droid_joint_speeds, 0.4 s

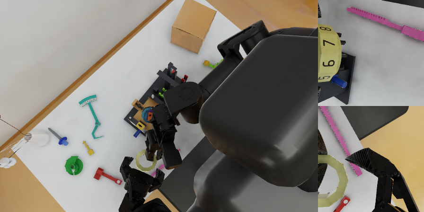R joints -32 -19 88 -109 35 22 63, 134 148 178, -25 42 -87, 52 82 24, 13. L joints 55 22 0 -138 141 -23 53, 150 178 169, 25 -41 -88, 92 38 9, 95. Camera 140 119 1049, 14 -14 -98, -70 -71 0

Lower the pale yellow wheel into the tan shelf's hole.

[0.01, -0.05, -0.04, -0.18, 0.03, 0.22, 0.10, 1.00, 0.27, 0.02, 0.26, -0.28, 0.11, 0.01, 0.09, 0.00]
